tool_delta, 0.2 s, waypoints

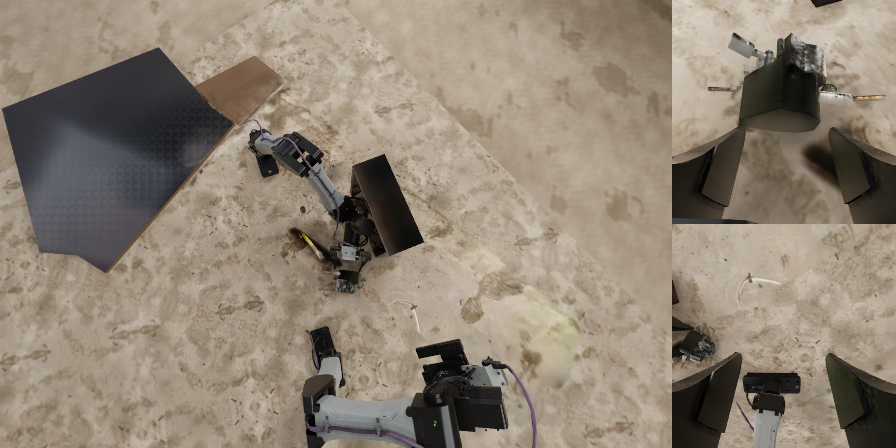R 247 751 -193, 45 88 16, 33 1 -94, 87. L 42 1044 63, -11 33 -94, -99 -4 10, 86. Camera 1070, 0 98 21, 100 0 0

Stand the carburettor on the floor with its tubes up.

R500500500 L507491520503499502501
